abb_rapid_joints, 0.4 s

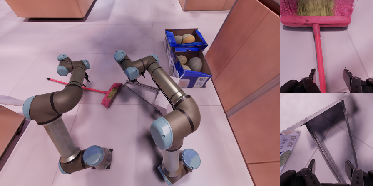R joints 120 -68 68 -89 -117 -4, 554 24 319, 19 -40 -90, -52 73 -44, 61. L joints 106 -57 72 -96 -104 -53, 620 553 155, -9 -28 -95, -94 33 -1, 58. Camera -83 8 1058, 56 2 -83, 3 -100 0
T_ROB_R: MoveAbsJ [119.6,-67.8,68.1,-88.7,-117.0,-3.6], vmax, fine, tool0;
T_ROB_R: g_MoveTo 60.8;
T_ROB_L: MoveAbsJ [106.0,-57.3,71.9,-95.5,-104.4,-52.8], vmax, fine, tool0;
T_ROB_L: g_MoveTo 57.9;

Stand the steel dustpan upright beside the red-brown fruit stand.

T_ROB_R: MoveAbsJ [124.7,-51.7,56.4,-85.8,-120.4,-2.9], vmax, fine, tool0;
T_ROB_R: g_MoveTo 55.2;
T_ROB_L: MoveAbsJ [108.3,-50.5,67.3,-96.2,-108.3,-56.4], vmax, fine, tool0;
T_ROB_L: g_MoveTo 55.6;
